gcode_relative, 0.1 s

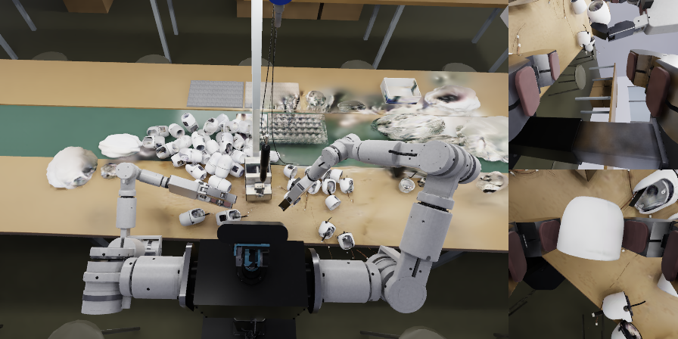R 431 -182 139, 11 16 -98, 67 -74 -5, 50. L 390 87 189, -18 -96 -24, -25 -19 95, 102. Camera -190 8 1415, 52 -1 -85, 2 -100 2

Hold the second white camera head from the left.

T1 G91 G1 X-10.1 Y21.4 Z1.6 A1.3 B-1.7 C6.1 S30.2
T2 G91 G1 X-1.5 Y-13.1 Z-2.0 A0.2 B3.9 C-0.7 S101.3
